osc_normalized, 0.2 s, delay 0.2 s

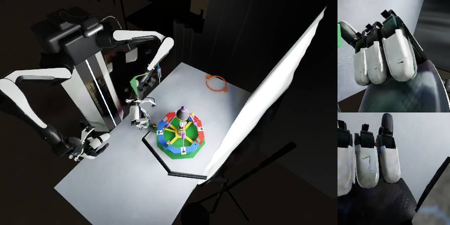R 277 -218 125, 50 82 -29, 20 22 96, 90, tips 35 125 70, 36 9 77, 23 74 8, 39 72 -5, 53 72 -17. L 333 24 58, 15 9 -98, 44 -90 -1, 25, tips 30 -98 71, 31 -46 74, 20 -74 9, 32 -73 -5, 47 -73 -20. Camera 792 -290 1024, -36 40 -84, 74 67 0

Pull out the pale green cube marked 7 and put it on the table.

[0.000, 0.000, 0.000, 0.000, 0.000, 0.000, -1.00, 0.000, 0.000, 0.000, 0.000, 0.000, 0.000, 0.000, 0.000, 0.000, 0.000, 0.000, 0.000, 0.000, 0.000, 0.000, -0.083, -0.079, -0.072, 0.000, 0.017, -0.032, 1.00, 0.000, 0.000, 0.000, 0.000, 0.000, 0.000, 0.000, 0.000, 0.000, 0.000, 0.000, 0.000, 0.000, 0.000, 0.000]
